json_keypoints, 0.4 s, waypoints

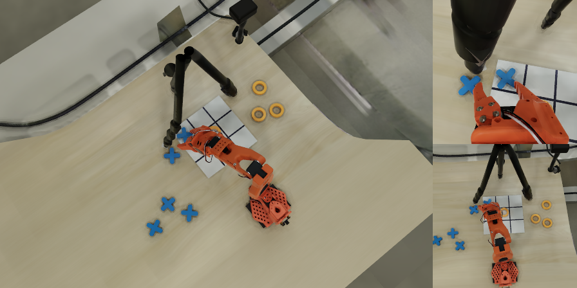R 271 58 42, 61 12 -79, 18 -98 0, 46. Camera -36 199 1166, 21 -16 -96, -62 -78 0
{"arm": {"points": [198.5, 44.6, 136.7, 265.1, 91.1, 42.3, 277.4, 25.9, 42.2]}}

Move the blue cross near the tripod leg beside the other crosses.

{"arm": {"points": [206.8, 36.3, 127.7, 275.1, 81.9, 34.0, 286.0, 15.6, 33.8]}}
